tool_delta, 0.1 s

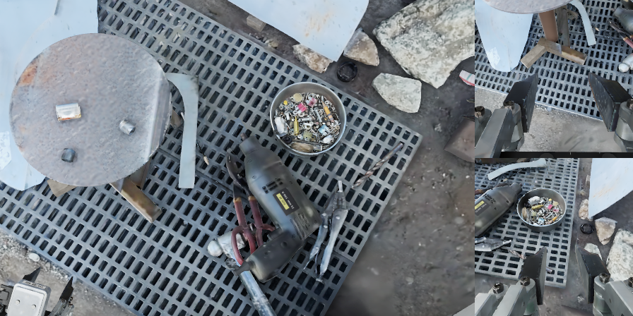R 392 1098 406, -69 65 32, 35 -9 93, 29. L -262 999 113, 10 73 68, 96 11 -26, 46. Camera 1373, 0 96 28, 100 0 0

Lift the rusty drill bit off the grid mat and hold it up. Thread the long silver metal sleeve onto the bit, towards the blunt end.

R487499519508497492499 L524489514494496510500
